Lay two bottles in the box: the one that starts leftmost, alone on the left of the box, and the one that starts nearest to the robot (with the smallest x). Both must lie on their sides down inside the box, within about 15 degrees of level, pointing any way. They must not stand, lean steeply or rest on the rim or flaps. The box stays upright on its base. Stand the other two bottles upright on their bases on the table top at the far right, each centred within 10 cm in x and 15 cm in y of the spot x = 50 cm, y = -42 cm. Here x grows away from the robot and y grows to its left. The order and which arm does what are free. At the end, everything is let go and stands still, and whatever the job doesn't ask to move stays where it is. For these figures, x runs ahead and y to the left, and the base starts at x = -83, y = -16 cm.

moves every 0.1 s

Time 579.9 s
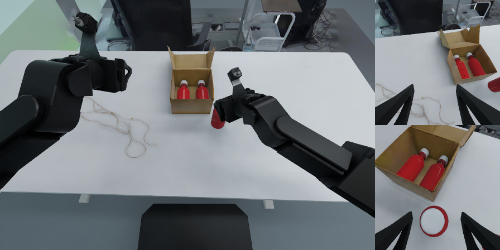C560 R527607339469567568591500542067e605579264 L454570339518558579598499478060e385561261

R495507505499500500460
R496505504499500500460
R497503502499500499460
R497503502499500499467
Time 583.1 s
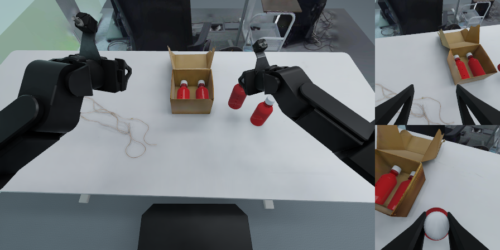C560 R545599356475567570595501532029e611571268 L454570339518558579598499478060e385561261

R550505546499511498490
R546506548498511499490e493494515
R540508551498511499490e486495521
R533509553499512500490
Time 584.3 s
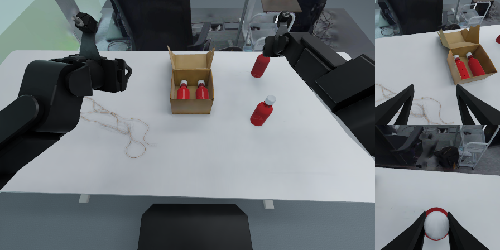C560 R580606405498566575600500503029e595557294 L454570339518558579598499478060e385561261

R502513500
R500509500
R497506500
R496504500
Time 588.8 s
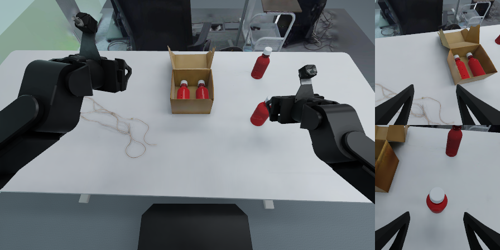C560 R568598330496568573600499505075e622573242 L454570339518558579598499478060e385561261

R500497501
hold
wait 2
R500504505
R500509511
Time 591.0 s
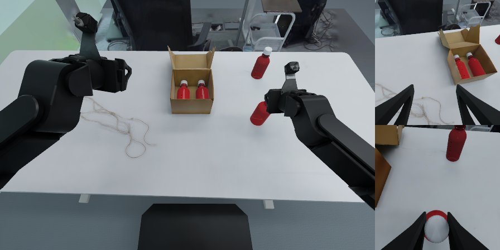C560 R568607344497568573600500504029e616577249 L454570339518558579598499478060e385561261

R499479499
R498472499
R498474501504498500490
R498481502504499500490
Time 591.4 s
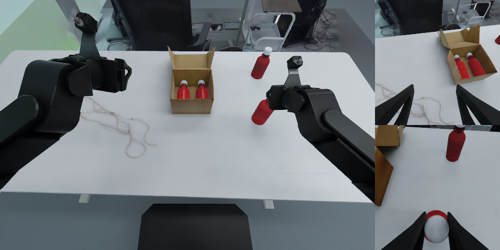C560 R567603343497569572600500504029e617575251 L454570339518558579598499478060e385561261

R499489501
R498489501503499500490
R498489501503499500490
R498489501
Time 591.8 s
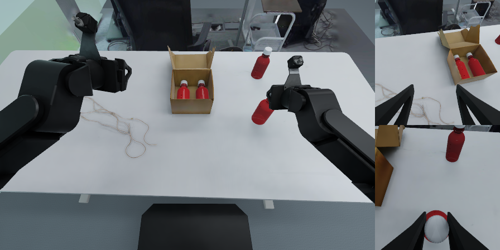C560 R567602343497569572600501504029e617575251 L454570339518558579598499478060e385561261

R499491501
R501493501
R502496501
R501498501
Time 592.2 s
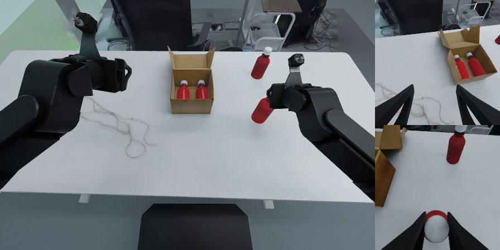C560 R567601343496568573600500505029e617575251 L454570339518558579598499478060e385561261

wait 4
R503499505
R507499511
R516500524500503500490
R527503535499505499490
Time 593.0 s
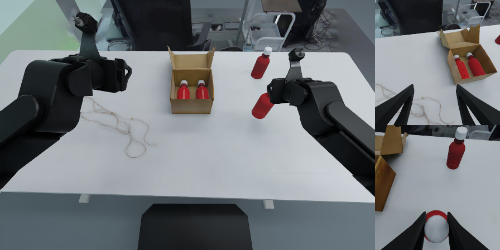C560 R569599349496567574600500506029e617573254 L454570339518558579598499478060e385561261

R533504545499506499490
R536504549499507499490
R536506550498508500490
R534507549498507501490
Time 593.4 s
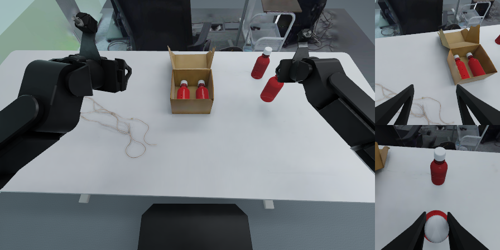C560 R579598366501566575600498501029e616570263 L454570339518558579598499478060e385561261

R535507548498507501490
R537508548498508500490
R536508548498507500490
R534510546497507501490
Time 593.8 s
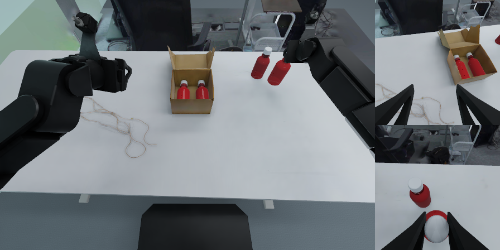C560 R592596388506564576600497495029e610564277 L454570339518558579598499478060e385561261

R531515539496507501490e479486533
R527521533496506501490e478486531
R520526521497505502490
R519526512496504501490
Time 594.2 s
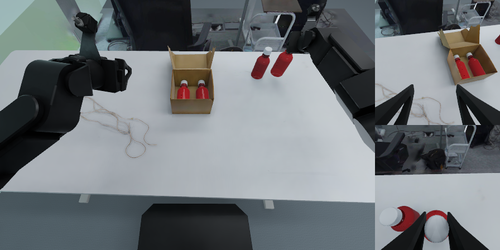C560 R600600401508564576600498491029e604558288 L454570339518558579598499478060e385561261

R512524504496503500490
R506521500497503501490
R499515499
R498512498
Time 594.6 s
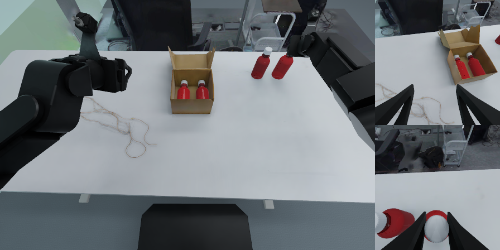C560 R603604402510566575599498488029e602557291 L454570339518558579598499478060e385561261

R499508498
R498506499
R498506499
R498506499
R498506499
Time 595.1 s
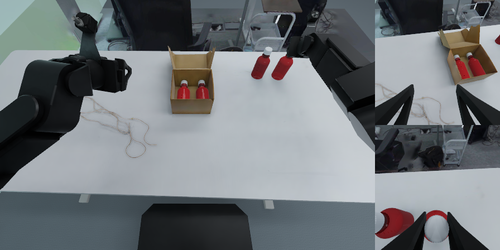C560 R603605402510566574599498488029e601557291 L454570339518558579598499478060e385561261

R498504499
R499502499
hold
hold
R500501499499500500524
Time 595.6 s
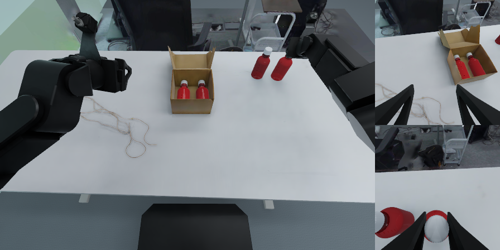C560 R603606402510566574599498488029e601557291 L454570339518558579598499478060e385561261

R500501499499500500524
R500500500500500500521
hold
hold
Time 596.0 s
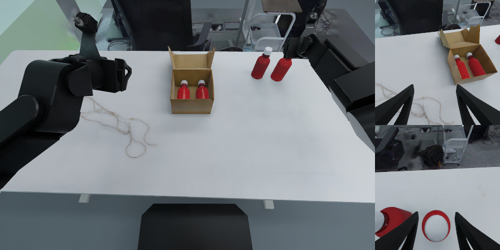C560 R603606402510566574599498488050e601557290 L454570339518558579598499478060e385561261

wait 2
R499493495500500500506
R499486490500500500507
R494468482502498500517
R497458473503499500514
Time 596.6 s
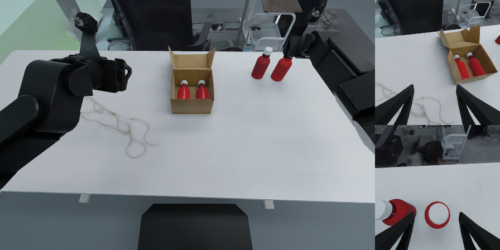C560 R602602396512569571599497487065e605559286 L454570339518558579598499478060e385561261

R495447472505498500515
R491443473505497501510
R492453481505497501508
R495466486504498500500
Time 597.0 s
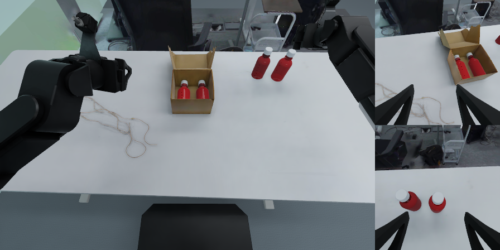C560 R600586387510568573599497488078e614560277 L454570339518558579598499478060e385561261

R498484491
R499492496
R502496498
R503496497
R503496497
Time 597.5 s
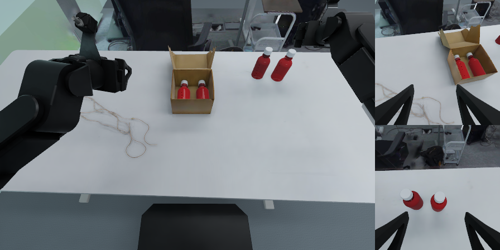C560 R599584386510567574599497489078e614559277 L454570339518558579598499478060e385561261

R503496498
R503497498
R502497499
R501498499
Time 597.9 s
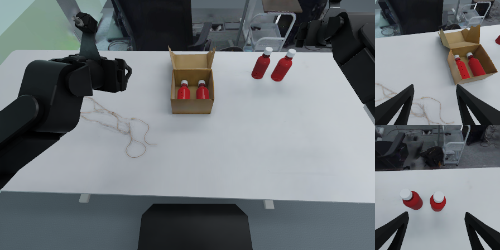C560 R600583385510567574599497489078e615560276 L454570339518558579598499478060e385561261

hold
hold
hold
hold
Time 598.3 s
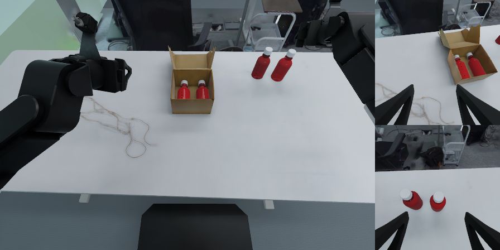C560 R600583385510566574599497489078e615560276 L454570339518558579598499478060e385561261

hold
hold
hold
hold
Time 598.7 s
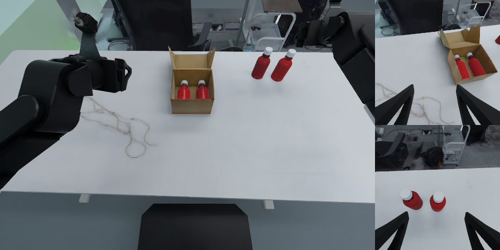C560 R600583385510567574599497489078e615560276 L454570339518558579598499478060e385561261

hold
hold
hold
hold
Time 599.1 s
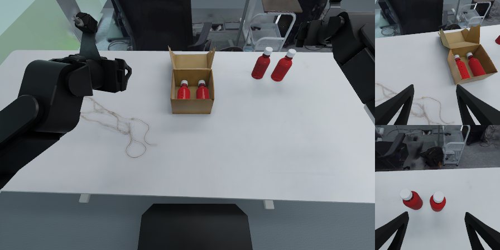C560 R600583385510567574599497489078e615560276 L454570339518558579598499478060e385561261

done
